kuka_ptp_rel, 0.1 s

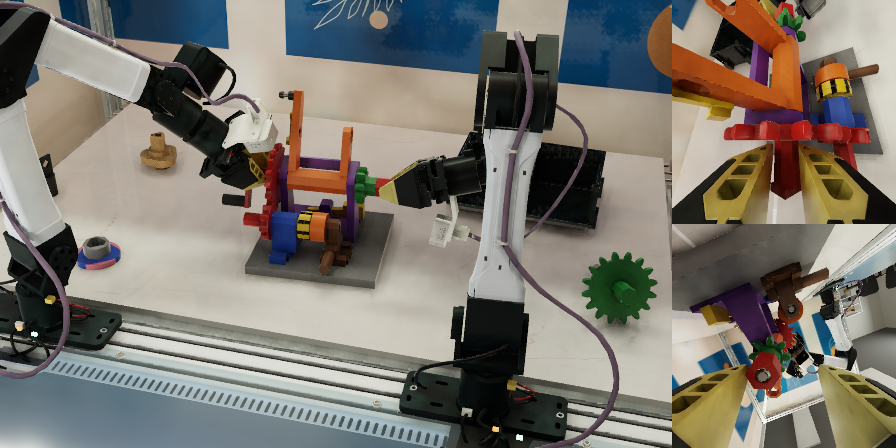R joints 5 116 74 -66 -74 92, 301 -113 124, -18 95 -26, -93 -8 35, 69. L joints -24 83 47 -14 28 61, 300 85 122, 34 -65 -68, -92 -7 -39, 22. Camera -816 -344 756, 82 23 -52, 27 -96 0

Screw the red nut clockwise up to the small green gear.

R: PTP_REL {A1 -0.01, A2 -1.44, A3 -1.73, A4 3.76, A5 0.13, A6 0.02}
R: GRIP(70.0)
L: GRIP(0.0)
